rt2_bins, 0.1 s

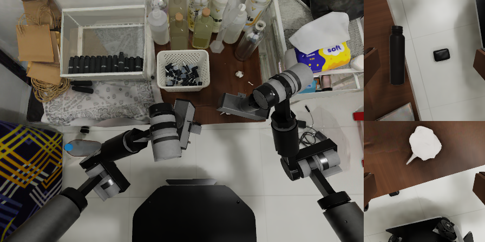R 554 -139 102, 9 -2 -100, -26 -97 0, 74. L 482 19 107, -6 -27 -96, -97 23 0, 74. Base. Camera 411 50 816, 15 0 -99, 0 -100 0

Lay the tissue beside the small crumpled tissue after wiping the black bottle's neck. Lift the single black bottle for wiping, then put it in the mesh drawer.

0 128 128 128 128 128 128 0 128 128 128 128 128 128 4 128 128 128
